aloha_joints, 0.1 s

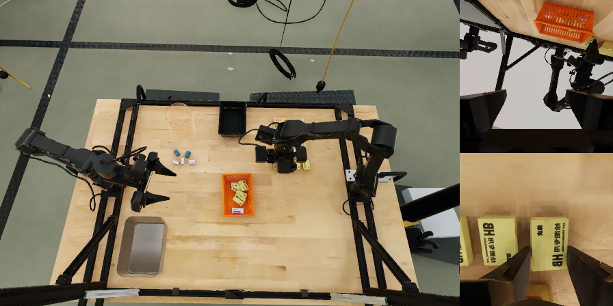R joints -20 106 65 -48 -2 -111, 106 -157 20, -1 2 -100, -3 100 2, 27. L joints -20 20 14 -6 -11 -17, -57 211 200, -15 -97 -21, 96 -10 -25, 80. Camera -295 25 1009, 40 0 -92, 2 -100 0
[-0.341, 0.356, 0.247, -0.109, -0.192, -0.304, 1.00, -0.346, 1.856, 1.139, -0.845, -0.029, -1.946, 0.34]

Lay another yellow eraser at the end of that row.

[-0.341, 0.356, 0.247, -0.109, -0.192, -0.304, 1.00, -0.346, 1.856, 1.139, -0.846, -0.029, -1.938, 0.53]
